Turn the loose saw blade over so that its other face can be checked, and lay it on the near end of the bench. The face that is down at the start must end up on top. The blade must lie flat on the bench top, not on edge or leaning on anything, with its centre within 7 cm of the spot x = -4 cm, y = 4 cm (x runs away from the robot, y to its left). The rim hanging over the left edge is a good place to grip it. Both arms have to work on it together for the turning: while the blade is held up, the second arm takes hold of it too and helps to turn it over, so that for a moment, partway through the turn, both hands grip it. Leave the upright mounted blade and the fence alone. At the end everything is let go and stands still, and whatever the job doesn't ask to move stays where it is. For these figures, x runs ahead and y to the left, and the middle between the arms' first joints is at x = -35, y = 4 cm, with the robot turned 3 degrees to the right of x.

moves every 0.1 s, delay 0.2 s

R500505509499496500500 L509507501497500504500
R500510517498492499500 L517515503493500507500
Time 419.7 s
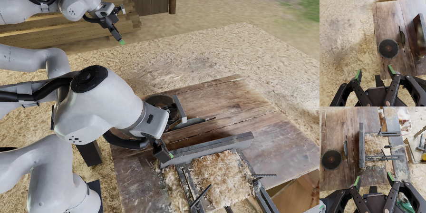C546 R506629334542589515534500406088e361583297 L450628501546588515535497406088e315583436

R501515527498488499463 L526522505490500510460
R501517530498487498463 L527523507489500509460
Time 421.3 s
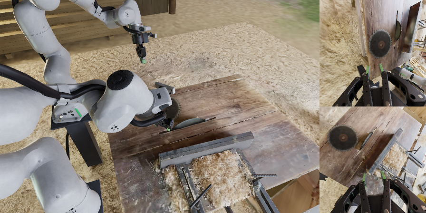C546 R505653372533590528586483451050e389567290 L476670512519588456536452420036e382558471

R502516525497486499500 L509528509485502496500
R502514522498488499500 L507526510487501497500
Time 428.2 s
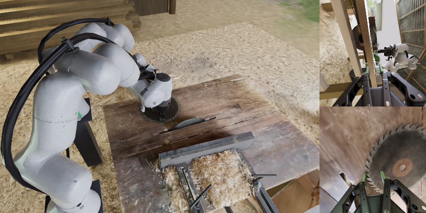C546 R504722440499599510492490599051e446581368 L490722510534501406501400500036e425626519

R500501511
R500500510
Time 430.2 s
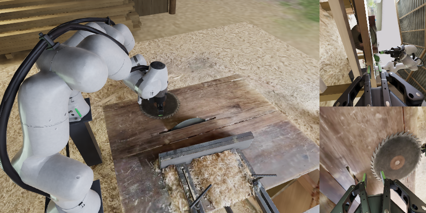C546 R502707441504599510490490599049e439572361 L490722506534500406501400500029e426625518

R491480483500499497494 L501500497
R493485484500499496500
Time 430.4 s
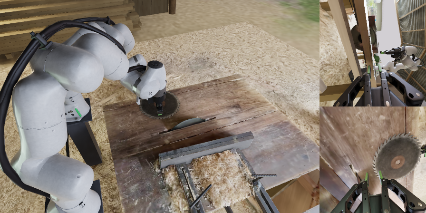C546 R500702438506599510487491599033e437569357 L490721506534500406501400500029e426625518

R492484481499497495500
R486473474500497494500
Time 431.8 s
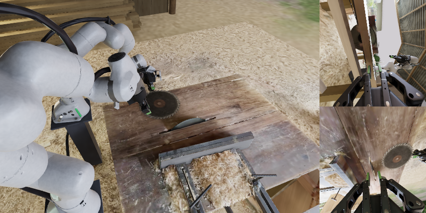C546 R487674413528595512474495596030e424557310 L491722505534500406501400500029e426624517

R489484478500498496500e481505465
R492491485499498496500e484505479
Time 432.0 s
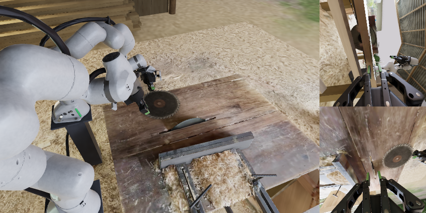C546 R484670410532594513471497596030e422557305 L491722505534500406501400500029e426624517

R493493489499498497500
R493492489500499497500
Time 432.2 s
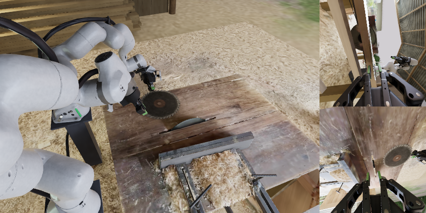C546 R483667406534593513470497595030e418558298 L491721505534500406501400500029e426624517

R495493489
R495496492499499498500
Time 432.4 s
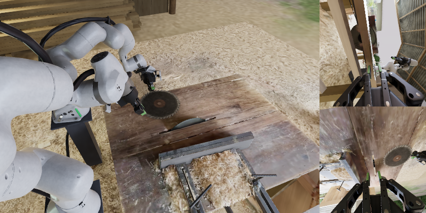C546 R481665404536592513469498595030e416559295 L491721505534500406501400500029e426624517

R496496494
R497496493500499498500
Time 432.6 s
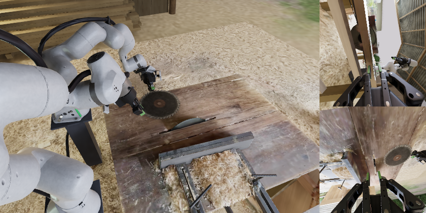C546 R480664402538592514469499595030e415560292 L491721505534500406501400500029e426624517

R496497493
R496497492500499498500
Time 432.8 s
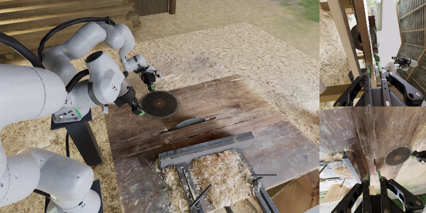C546 R480663402538591513468499595030e414561290 L491721505534500406501400500029e426624517

R497498495
R499500497
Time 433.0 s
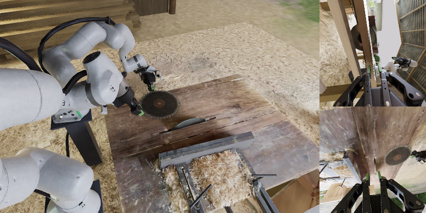C546 R479662401539591514468499595030e413561288 L491721505534500406501400500029e426624517

R500501498
R500501498
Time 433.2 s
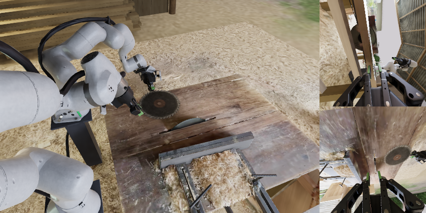C546 R479662400540591514467500594030e413562287 L491721505534500406501400500029e426624517

R500501499
R499501499
R500501499
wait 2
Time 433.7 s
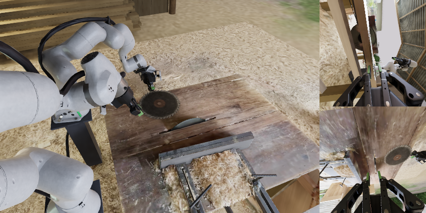C546 R479662400540591514467500594030e413562287 L491721505534500406501400500029e426624517

hold
hold
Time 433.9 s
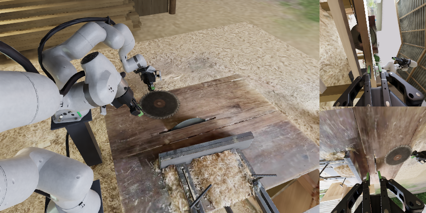C546 R479662400540591514467500594030e412562287 L491721505534500406501400500029e426624517

L501500497
L502501495
L502501494
L502500494
L502499494
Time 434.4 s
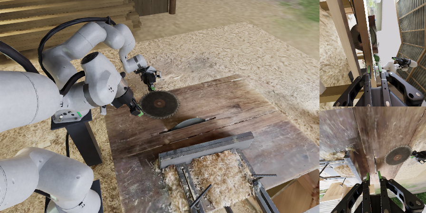C546 R479662400540591514467500594030e412562287 L491722504534500406501400500029e426624517

L503499494
L503500494
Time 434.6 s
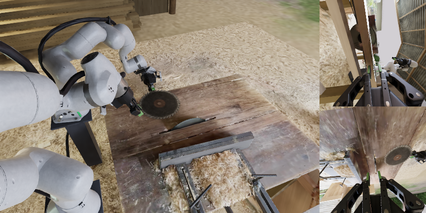C546 R479662400540591514467500594030e412562287 L491722503534500406501400500029e427624516

L502500495
L501500496
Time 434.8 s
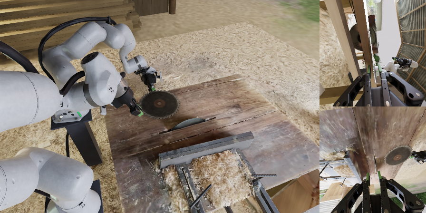C546 R479662400540591514467500594030e412562287 L492722502534500406501400500029e427623516

L501500498
L501500500500500500472
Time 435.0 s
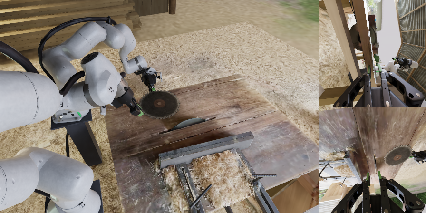C546 R479662400540591514467500594030e412562287 L492722501534500406501400500029e427623516

L501500500500500500472
L501500500500500500475
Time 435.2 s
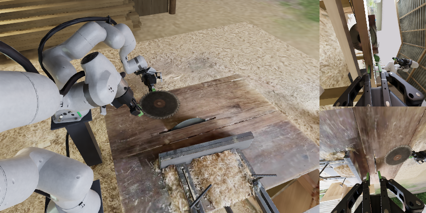C546 R479662400540591514467500594030e412562287 L492722501534500406501400500027e427623516

L500500501500500500485
L500499501500500500495
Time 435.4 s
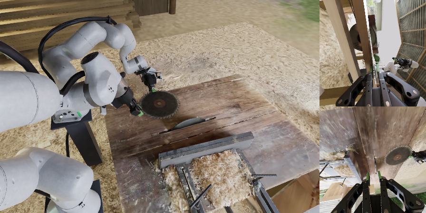C546 R479662400540591514467500594030e412562287 L492722501534500406501400500011e427623516

L500497501
L500497500
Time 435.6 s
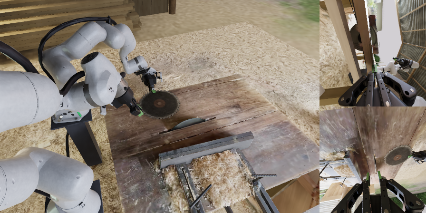C546 R479662400540591514467500594030e412562287 L492722501534501406501400500004e427623516

L500498500
hold
hold
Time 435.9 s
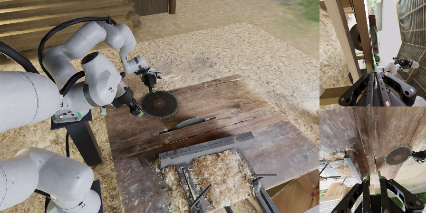C546 R479662400540591514467500594030e412562287 L492722501534501406501400499004e427623516

hold
R497499502 L500492500502501501497
R494497505500500499500 L500485500505501502497
R490494509500500498500 L500473498511501504497
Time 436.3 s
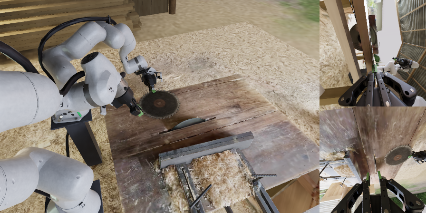C546 R479662400540591514467500594030e412562287 L492722501534501406501400499004e427622516

R488493511500500497500 L500467495515500505497
R491495509 L500474494512499504497
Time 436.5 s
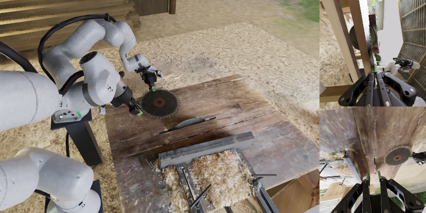C546 R477661401541590515467500594030e412562287 L492718501533506406502400495004e427616514

R492496509499500498500 L501475492512499504497
R491495510499500497500 L501476492512499505497
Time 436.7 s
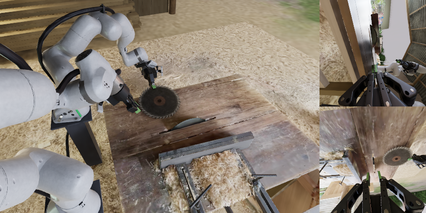C546 R475660403542589515466500594030e412562287 L493710500532517407506401484004e426605509

R491494510 L502476492512500505497
R491495509500501497500 L503473490513500505497
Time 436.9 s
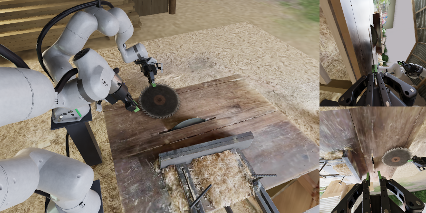C546 R474659405544589515466501594030e412562288 L493706499532524408508403478004e424596504

R491495510 L503477489513500505497
R490496510500500497500 L503478490512500504497
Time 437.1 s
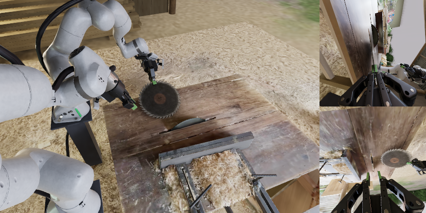C546 R471658406545588515466502594030e412561289 L494700497531533411512406469004e421587498

R491495509499500498500 L504475487513500504497
R491494510499501497500 L504477487513499505497
